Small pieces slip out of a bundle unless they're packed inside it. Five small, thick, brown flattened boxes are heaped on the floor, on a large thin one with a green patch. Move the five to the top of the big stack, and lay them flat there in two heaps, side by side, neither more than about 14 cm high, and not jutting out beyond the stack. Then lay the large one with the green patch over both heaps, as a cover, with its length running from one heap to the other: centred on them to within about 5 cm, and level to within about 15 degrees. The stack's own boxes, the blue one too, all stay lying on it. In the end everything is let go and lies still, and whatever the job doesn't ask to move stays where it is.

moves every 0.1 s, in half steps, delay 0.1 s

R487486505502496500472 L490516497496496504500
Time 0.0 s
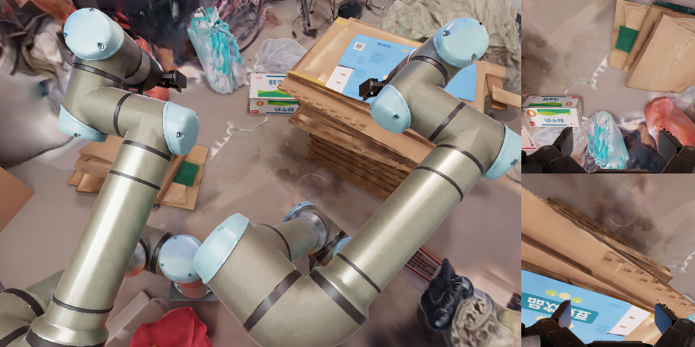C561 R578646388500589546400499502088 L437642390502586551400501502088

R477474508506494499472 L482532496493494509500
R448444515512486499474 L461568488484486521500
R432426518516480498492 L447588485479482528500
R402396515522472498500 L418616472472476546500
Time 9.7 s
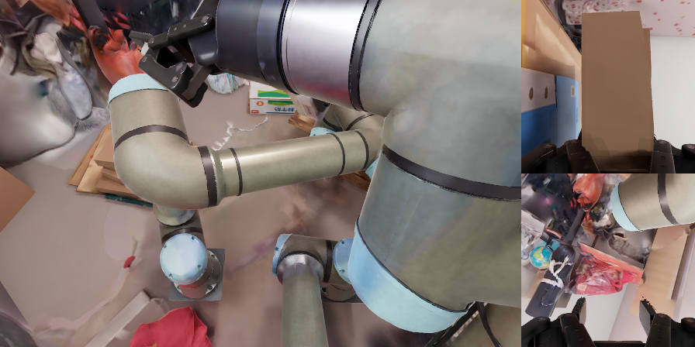C561 R472543317424531558453535419060 L571647422539509592499401511054

L631504500
L609510492
L584520482
L574520479
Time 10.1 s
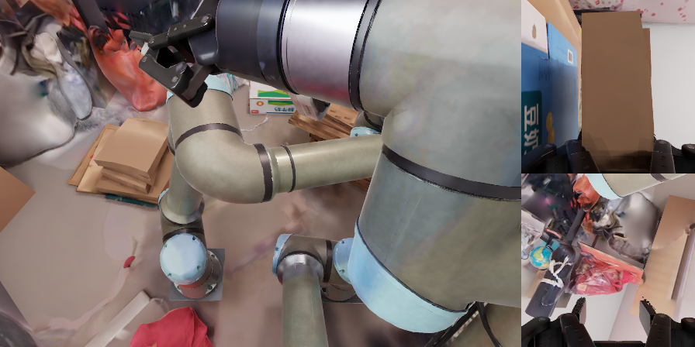C561 R472543317424531558453535419060 L595648421540509591499401511054

L563526474
L559528469
L557532467
L557532467
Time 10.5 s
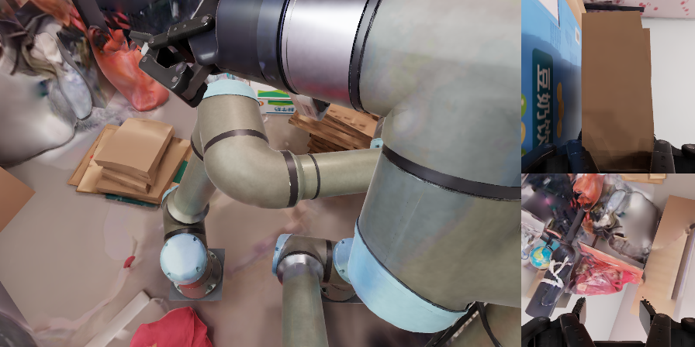C561 R472543317424531558453535419060 L607653416540510591499401511054

L545526474
L534518479
L515508491
L506502497
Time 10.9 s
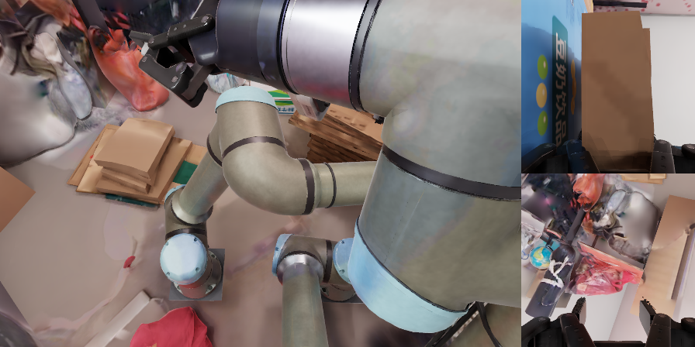C561 R472543317424531558453535419060 L614657412540510591499401511054

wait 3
L500500500
L500502500
L500504500
L500506500
L500506500
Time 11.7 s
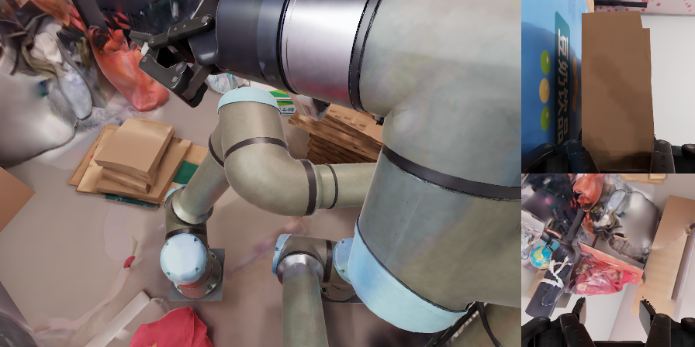C561 R472543317424531558453535419060 L615658412540509591499401511054

L500508500
L500508500
L500506500
L500506500
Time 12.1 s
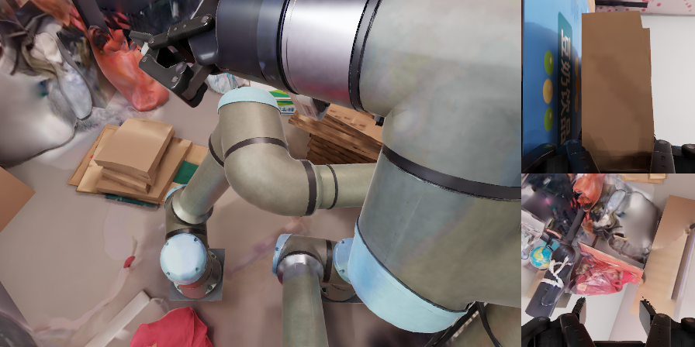C561 R472543317424531558453535419060 L615659412540509591499401511054

L500508500
L500510500
L502508500
L502508500
